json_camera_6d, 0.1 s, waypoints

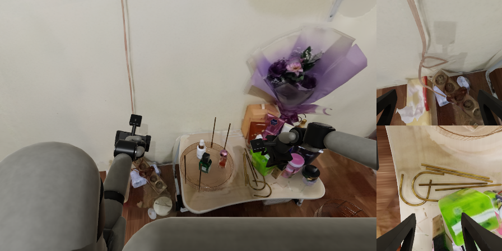R 306 133 728, -20 64 74, -8 -76 64, 50. L -234 59 816, -16 -7 99, 97 18 17, 89. Base. Camera 777, 0 -70 -72
{"right": {"position": [0.306, 0.133, 0.728], "rotation": [-0.976, -0.073, -0.206, -0.079, -0.763, 0.642], "gripper": 0.050}, "left": {"position": [-0.234, 0.059, 0.816], "rotation": [0.185, -0.982, -0.045, 0.970, 0.175, 0.166], "gripper": 0.089}, "base": [0.000, 0.000, 0.000]}

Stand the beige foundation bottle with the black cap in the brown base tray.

{"right": {"position": [0.337, 0.132, 0.730], "rotation": [-0.963, 0.061, -0.261, -0.221, -0.735, 0.642], "gripper": 0.046}, "left": {"position": [-0.234, 0.059, 0.815], "rotation": [0.182, -0.982, -0.044, 0.971, 0.173, 0.163], "gripper": 0.089}, "base": [-0.001, 0.000, 0.000]}
